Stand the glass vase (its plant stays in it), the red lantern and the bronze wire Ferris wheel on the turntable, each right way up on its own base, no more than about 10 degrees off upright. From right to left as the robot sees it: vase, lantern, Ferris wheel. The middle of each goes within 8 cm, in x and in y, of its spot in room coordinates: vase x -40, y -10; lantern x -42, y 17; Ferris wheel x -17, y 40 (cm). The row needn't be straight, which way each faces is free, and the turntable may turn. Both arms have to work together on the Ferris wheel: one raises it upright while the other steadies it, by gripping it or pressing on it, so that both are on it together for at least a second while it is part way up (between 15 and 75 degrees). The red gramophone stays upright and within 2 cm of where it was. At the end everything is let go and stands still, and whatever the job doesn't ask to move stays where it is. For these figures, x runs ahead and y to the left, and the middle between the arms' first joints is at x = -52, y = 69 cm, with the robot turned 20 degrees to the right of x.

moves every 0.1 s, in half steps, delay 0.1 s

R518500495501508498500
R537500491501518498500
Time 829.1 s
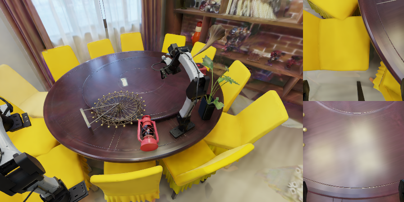C541 R530635480476589539583498556098 L343634357469587537581504559098

R562500481504530498500
R579498470505538496500
R560496474505530496500
R561498473505532496500
R570504469503538495500
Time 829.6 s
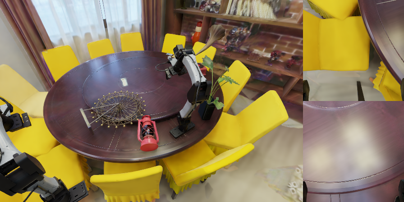C541 R540635477483588544591496542098 L343634357469587537581504559098

R584506459504546493500
R583504454507548493500
R579506451507548493500
R576510449504548493500
R553508466503536495500
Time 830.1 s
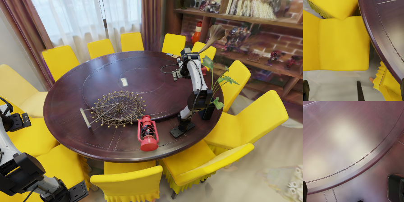C541 R554636469499587549599492515098 L343634357469587537581504559098

R545508467503532495500
R543508466503530495500
R545510465502532494500
R532506473501524496500
R527506477502520497500
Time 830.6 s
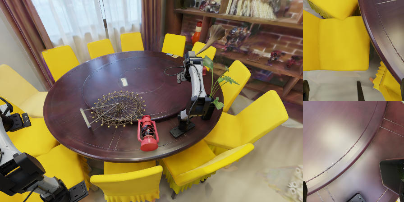C541 R562637462511585551599490495098 L343634357469587537581504559098

R526508479502520497500
R524506478502518497500
R521504478502516497500
R520506480502516497500
R519506479501516496500
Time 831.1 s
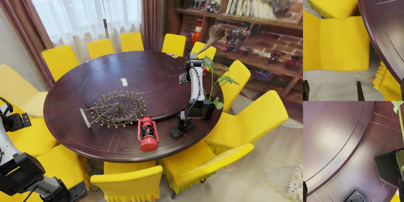C541 R566638459517585551598489486098 L343634357469587537581504559098

R518506480499516497500
R518504483501514498500
R515502488501510498500
R509502489501506498500
R504502493
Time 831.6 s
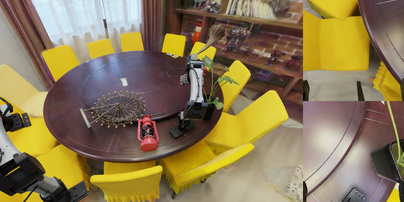C541 R568638456521584549597489478098 L343634357469587537581504559098

R503502495
R503502495
R503502495
R503500495
R502500497
hold
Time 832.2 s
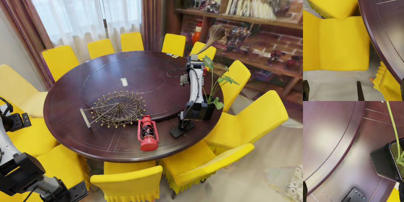C541 R568639456521584550597489478098 L343634357469587537581504559098

hold
hold
hold
hold
R497474512508502505500
R494446524517504511500
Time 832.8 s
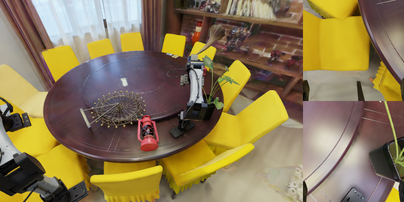C541 R568639456522584549597488477098 L343634357469587537581504559098

R492406542528508519500
R488382554537510524500
R494378556540512526500
R502380556541514529500
R511384553542516527500
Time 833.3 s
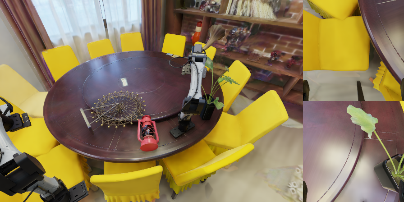C541 R570620463521575563594501467098 L343634357469587537581504559098

R518386553543516526500
R530390549544518524500
R540394545543518521500
R551402538542520520500
R560406532540520519500
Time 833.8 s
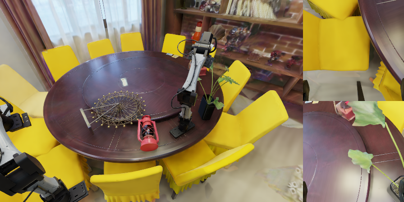C541 R579599471527559576584523452098 L343634357469587537581504559098

R564422523535518516500
R563434517532516514500
R554446512528512511500
R556452506527512510500
R562462500524514511500
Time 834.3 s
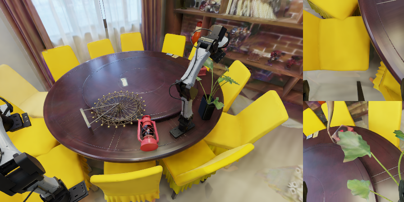C541 R596588473539548579570540441098 L343634357469587537581504559098

R567464496522516510500
R540468500517506506500
R542476494516506508500
R552482486516510508500
R565488480517514511500
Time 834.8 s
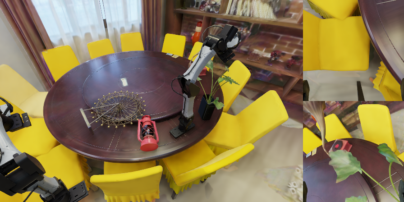C541 R611585470548544576555551435098 L343634357469587537581504559098

R546488492514506507500
R545494489513506509500
R551498481514508512500
R564504472513512513500
R548502486511506509500
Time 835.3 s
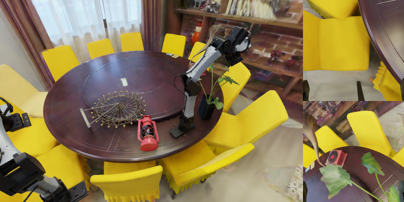C541 R623587464554544572543559431098 L343634357469587537581504559098

R543504482512506510500
R544506473514508512500
R556516465515510514500
R545520482510504514500
R544530481511504517500
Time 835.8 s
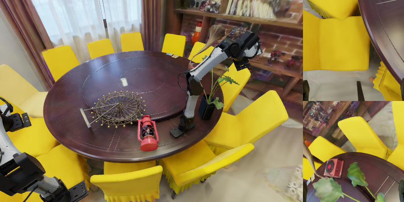C541 R633590456558546567528566430098 L343634357469587537581504559098

R544536473513506520500
R549542465514510523500
R550550463514510526500
R548554462516510527500
R543552466515510524500
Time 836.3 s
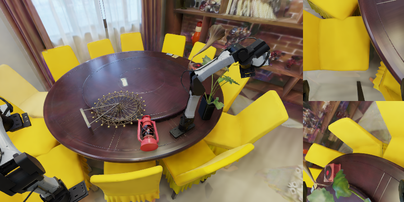C541 R642599448558552563509573432098 L343634357469587537581504559098

R538554467517508525500
R533558467516508527500
R530554469517508525500
R524562470517508528500
R519568472518508531500
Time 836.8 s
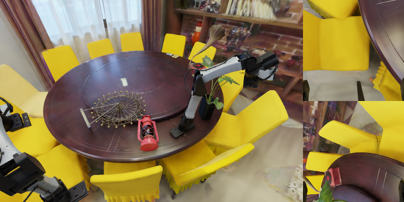C541 R649611438554558561488577437098 L343634357469587537581504559098

R517558478517506525500
R511562479517506528500
R508568477520508532500
R508558481519506526500
R503564485519506529500
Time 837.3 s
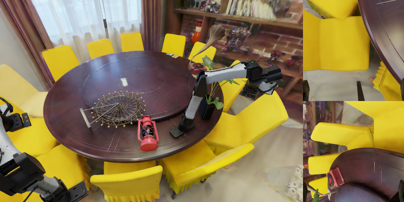C541 R651625431547564560466577445098 L343634357469587537581504559098

R496570488520508532500
R497556491519506526500
R493560493519506529500
R487566494520506532500
R491556496519506526500
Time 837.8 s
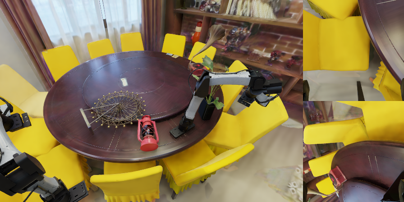C541 R648639427537569563445570455098 L343634357469587537581504559098

R489560495519506529500
R482564498520508532500
R487554498519506526500
R478554505519506529500
R467556510520506532500
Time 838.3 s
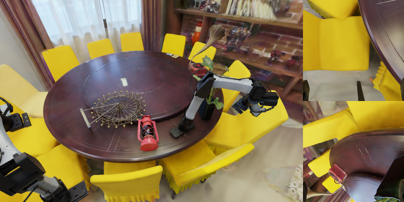C541 R644650426527571565431561462098 L343634357469587537581504559098

R473546511519506526500
R472546510519506526500
R466552511520508532500
R472544510519506526500
R468544513519506529500
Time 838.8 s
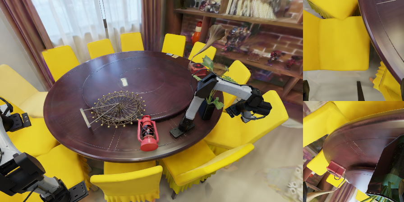C541 R636663427513570570416545470098 L343634357469587537581504559098

R459546516520506532500
R466538516517506528500
R462534518516506530500
R451534523517506533500
R458528520515504529500
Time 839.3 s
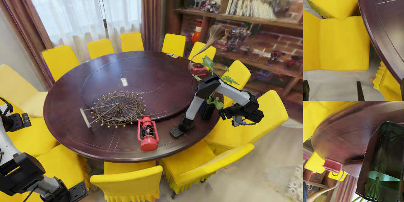C541 R626671429500567574407528475098 L343634357469587537581504559098

R461524520514504526500
R465522518515504524500
R461524520514504526500
R473520516513506520500
R480516513511506517500
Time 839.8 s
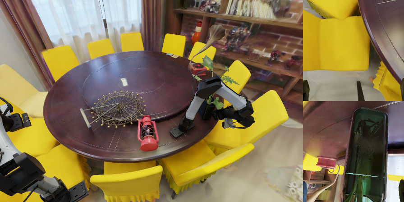C541 R617676432490562578404514476098 L343634357469587537581504559098

R485514512509504515500
R488510511510504514500
R489510510508504513500
R488510511510504511500
R489510510510504511500
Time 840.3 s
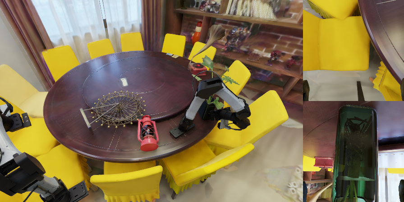C541 R613679434485559579403506477098 L343634357469587537581504559098

R491508511510504511500
R495506508508504510500
R500504507507504507500
R503502507507504504500
R504500505507504504500
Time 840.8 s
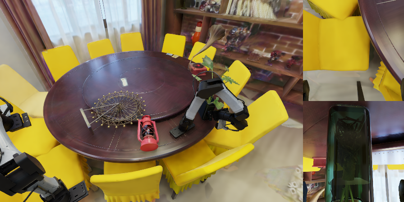C541 R611680434483558580402501478098 L343634357469587537581504559098

R504500505506504502500
R506500506506504502500
R506500506506504502500
R507500504506504502500
R505500503
R503498502
hold
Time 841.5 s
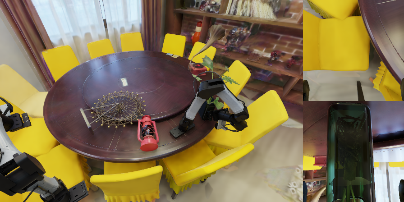C541 R611681435483555582402500479098 L343634357469587537581504559098

hold
hold
hold
R497506512504504501500
R494512524511508502500
R493512543513512502500
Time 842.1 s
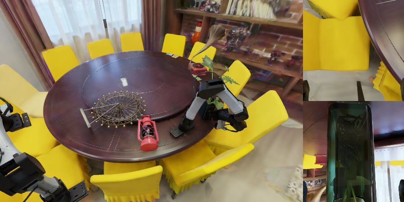C541 R611681436484554583402500481098 L343634357469587537581504559098

R497508553513512502500
R498498547510510499500
R502488542508508498500
R502488537506508499500
R501490534506504499500
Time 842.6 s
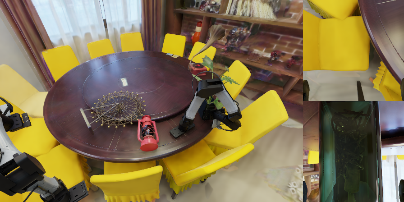C541 R610685443489548587401500487098 L343634357469587537581504559098

R499490531
R501490527504504498500
R500490526
R499488521
R499490521
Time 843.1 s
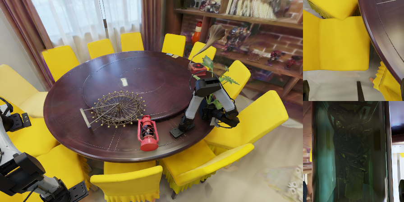C541 R609685448490545589401500489098 L343634357469587537581504559098

R500492522501502498500
R500492522
R499490516
R501490510
R500490507
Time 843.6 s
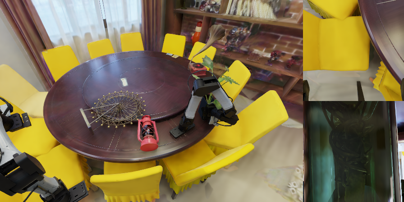C541 R609685451491545589400498491098 L343634357469587537581504559098

R500490507502500494500
R500490507500498493500
R501490506500498493500
R502492504
R502496501
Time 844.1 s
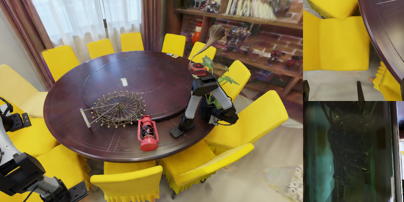C541 R609684452492545589400499491098 L343634357469587537581504559098

hold
hold
hold
hold
R502500501500500500460
R502500501500500500460
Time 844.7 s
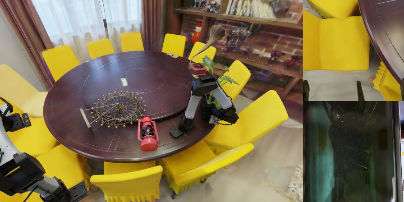C541 R609684452492545589400500491088 L343634357469587537581504559098

R500500500500500500460
R501500498500500500460
R503500499500500500460
R503500499500500500460
R502470501
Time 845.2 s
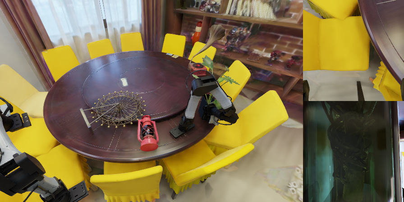C541 R609684452492545589400500491072 L343634357469587537581504559098

R501440503
R501396506
R510358511506502494490
R520328528518504488490
R531356532526508481490
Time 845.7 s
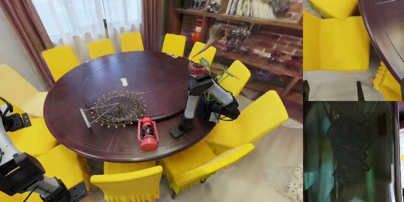C541 R605676450482555582402491485072 L343634357469587537581504559098

R525352542531508482490
R519384536530508491490
R518402535532510492490
R523424531531512489490
R522428529531512489490
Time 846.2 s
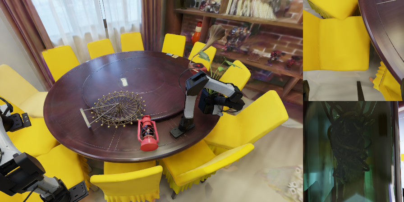C541 R606664452482556581402494482072 L343634357469587537581504559098

R522428529531512489490
R522428529531512489490
R517432528533512490490
R513442528530510494490
R499452552528500497490
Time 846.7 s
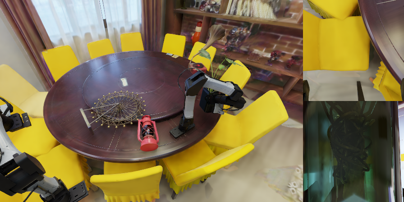C541 R607659452485554583401498484072 L343634357469587537581504559098

R488460573524490499490
R477462590522484500490
R485464567521494504490
R483468566519494508490
R478472574518490509490
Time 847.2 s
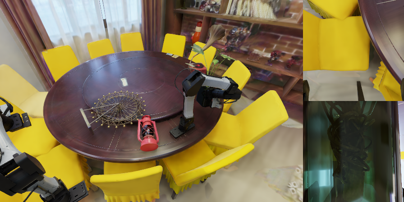C541 R603657464477553582404501472072 L343634357469587537581504559098

R469474587517484506490
R475472565517492511490
R471474562517492514490
R470476571517486511490
R463480586516480508490
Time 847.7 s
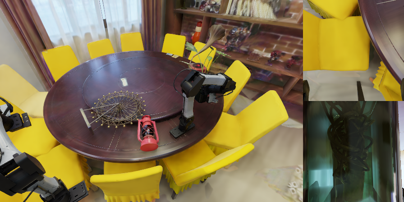C541 R598657477468553579408501462072 L343634357469587537581504559098

R470480564516486513490
R476484566515486514490
R478488574513484513490
R473488590513478509490
R480482568515484510490
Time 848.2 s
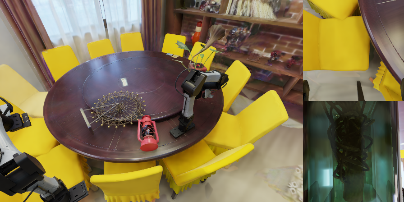C541 R590658490457552573414500450072 L343634357469587537581504559098

R480480568515484510490
R479480577516482508490
R472482594517476506490
R479478570516480508490
R477480568515480510490
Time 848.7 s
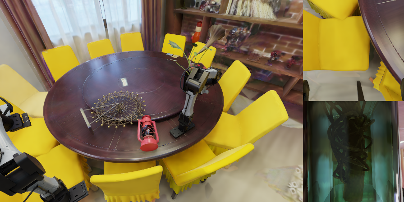C541 R584661504445552566422497437072 L343634357469587537581504559098

R474482576516478508490
R467484591517474506490
R474482569517480506490
R475482567519480508490
R474480576519480508490
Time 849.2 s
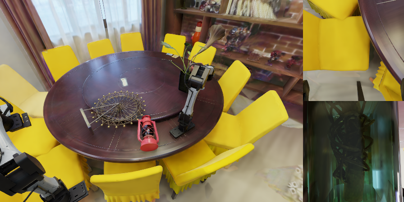C541 R579664515437553558430495429072 L343634357469587537581504559098

R470484590520474506490
R471482567519478508490
R467486565518478509490
R471486567518478509490
R471488577522476507490
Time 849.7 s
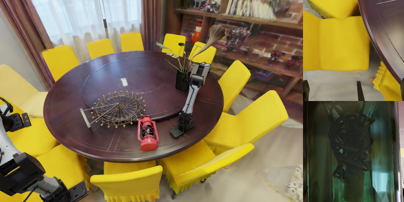C541 R574667528431553549439493421072 L343634357469587537581504559098

R471486567523478508490
R478480541521484509490
R486470525520490510490
R494464517520494510490
R495466516520496510490
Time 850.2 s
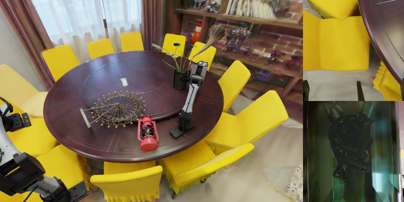C541 R571670535427553543447494416072 L343634357469587537581504559098

R495468516520496510490
R495470516520496510490
R494484513517496511490
R495500508514496512490
R495512504508498510490
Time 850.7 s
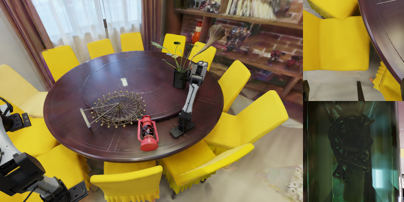C541 R571668537426550545447499415072 L343634357469587537581504559098

R495524497503498509490
R492530490498498511490
R492534487495498511490
R492532490496500509490
R494530491499500509490
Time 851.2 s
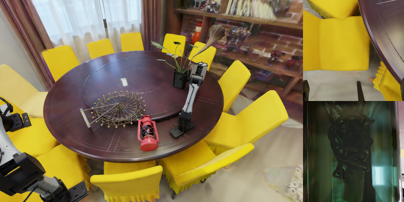C541 R571670538426548546448502415072 L343634357469587537581504559098

R493528488496500509490
R492528487495500508490
R493526488495500508490
R494526487493500507490
R494524487493500507490
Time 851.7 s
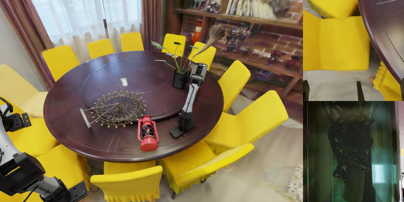C541 R571672539425546547448503414072 L343634357469587537581504559098

R494524487493500507490
R494524487493500507490
R494524487493500507490
R498522489492500505490
R500520493494502501490
R502520494
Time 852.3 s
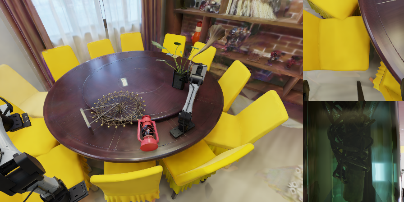C541 R570672538423544546449501414072 L343634357469587537581504559098

R502520494494502498490
R502520494492502495490
R503520495492502495490
R503520495492502495490
R503512495492502495527
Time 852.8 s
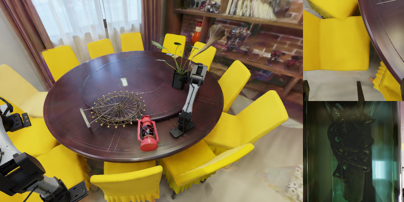C541 R570672538422542547449501414072 L343634357469587537581504559098

R503504495493502493527
R517502489494502494522
R534508484493502488500
R555510478496502483500
R579508478503502481500
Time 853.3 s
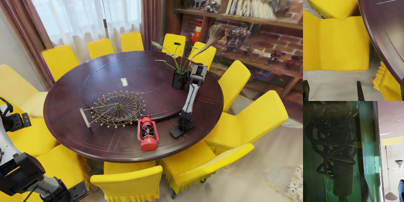C541 R569670535419538545450494414098 L343634357469587537581504559098

R590512475504504479500
R590522475505504477500
R584532474500508478500
R582534473496512481500
R561538451496508473500
